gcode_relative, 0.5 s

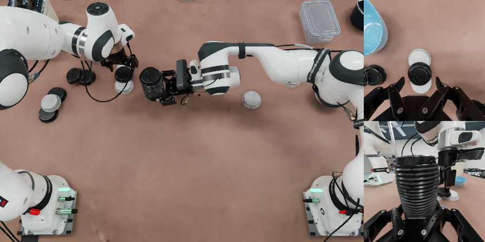R 409 151 80, -1 97 -26, 100 1 -1, 84. L 517 284 54, -1 -1 -100, -5 -100 1, 89. Camera -97 15 1034, 36 1 -93, 0 -100 -1

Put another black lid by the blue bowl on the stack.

T1 G91 G1 X0.0 Y0.0 Z0.0 A0.0 B0.0 C0.0 S73.2
T2 G91 G1 X-0.3 Y0.7 Z-12.4 A-0.1 B0.1 C0.4 S88.8
